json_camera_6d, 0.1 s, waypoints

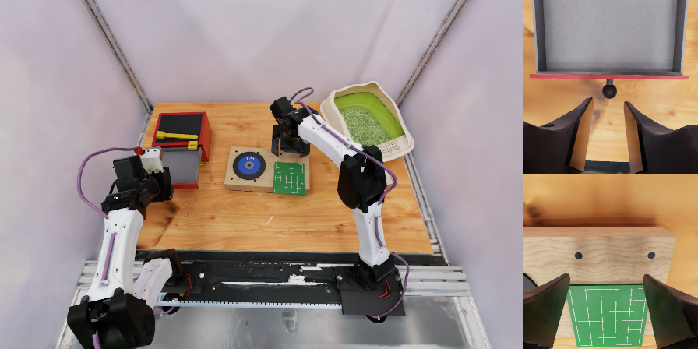R 105 -80 928, 7 13 99, 100 5 -7, 80. L -314 49 806, 0 -22 98, 100 -4 -1, 35. Camera 854, -2 -50 -86
{"right": {"position": [0.105, -0.080, 0.928], "rotation": [0.060, -0.990, 0.126, 0.996, 0.051, -0.073], "gripper": 0.080}, "left": {"position": [-0.314, 0.049, 0.806], "rotation": [-0.037, -0.975, -0.219, 0.999, -0.036, -0.011], "gripper": 0.035}}

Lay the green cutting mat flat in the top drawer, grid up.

{"right": {"position": [0.108, -0.090, 0.912], "rotation": [0.063, -0.990, 0.126, 0.996, 0.054, -0.070], "gripper": 0.087}, "left": {"position": [-0.315, 0.049, 0.806], "rotation": [-0.030, -0.976, -0.215, 1.000, -0.029, -0.010], "gripper": 0.036}}
